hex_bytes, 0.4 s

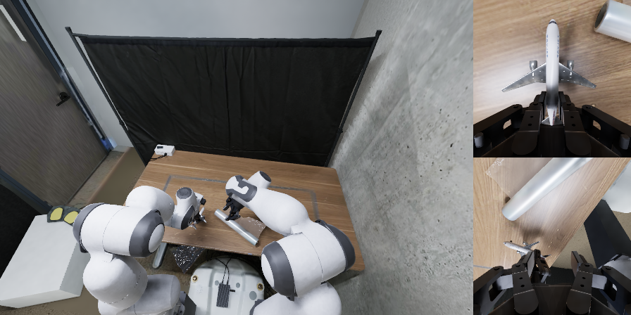R -25 960 498, -53 84 -13, 23 0 -97, 50. L -205 1077 511, 3 100 7, 93 0 -37, 16. Camera 1151, 2 72 69, 100 -3 0

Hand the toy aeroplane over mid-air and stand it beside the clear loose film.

8008008008008008006A382A8C370A7C2800BBDFEA
